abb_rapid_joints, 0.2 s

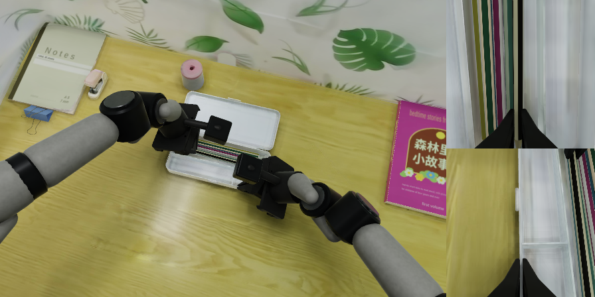R joints -26 44 -51 -97 11 12 -45, 425 -32 25, 5 71 -71, 100 -6 0, 2. L joints -40 28 -52 -78 -13 23 -68, 487 88 21, -10 -30 -95, -99 8 7, 6. Camera 209 -34 804, 35 7 -94, 20 -98 0
T_ROB_R: MoveAbsJ [-25.7,44.2,-50.5,-97.2,11.1,12.1,-44.8], vmax, fine, tool0;
T_ROB_R: g_MoveTo 1.9;
T_ROB_L: MoveAbsJ [-39.6,27.5,-51.8,-78.2,-13.2,23.2,-68.1], vmax, fine, tool0;
T_ROB_L: g_MoveTo 5.6;

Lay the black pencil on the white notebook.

T_ROB_R: g_MoveTo 0.0;
T_ROB_L: MoveAbsJ [-42.0,30.1,-52.7,-82.9,-10.8,26.5,-69.8], vmax, fine, tool0;
T_ROB_L: g_MoveTo 1.5;
